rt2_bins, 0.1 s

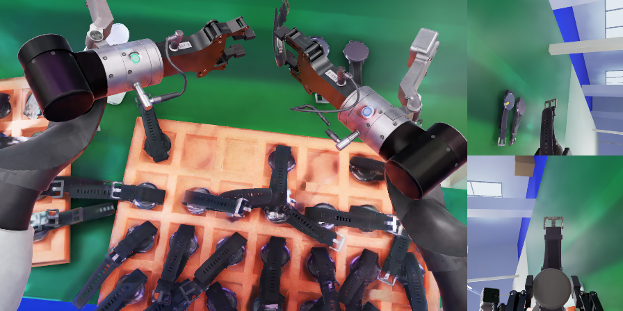R 552 -43 178, 73 63 -25, -14 -21 -97, 43. L 543 28 196, 53 -76 -38, 18 -34 92, 30. Camera 155 7 769, 36 2 -93, 8 -100 0

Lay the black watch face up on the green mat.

0 132 128 123 115 125 132 255 121 133 125 142 125 130 138
